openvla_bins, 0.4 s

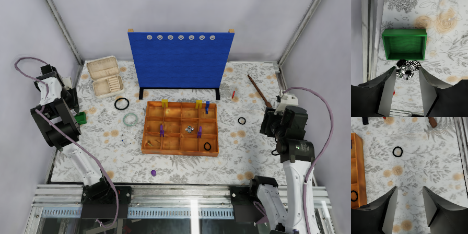R 359 27 860, 11 -39 91, 99 13 -6, 41. L -479 -23 1044, -8 30 95, 96 -22 15, 37. Camera 981, 0 -50 -87

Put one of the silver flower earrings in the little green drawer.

128 128 128 128 128 128 112 127 133 139 127 128 128 94
